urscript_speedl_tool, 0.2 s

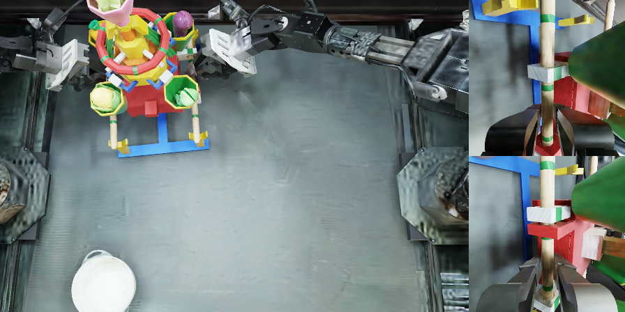R -83 800 386, -82 56 -9, -56 -83 -6, 11. L -247 805 374, 76 65 9, 65 -76 5, 10. Camera 908, 0 97 26, 100 0 0

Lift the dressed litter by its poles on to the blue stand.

speedl(in_tool([0.000, -0.042, 0.022, 0.00, -0.02, 0.04]), a=5) # right
rq_move(255) # right
speedl(in_tool([0.001, -0.030, 0.035, -0.01, 0.01, 0.01]), a=5) # left
rq_move(255) # left
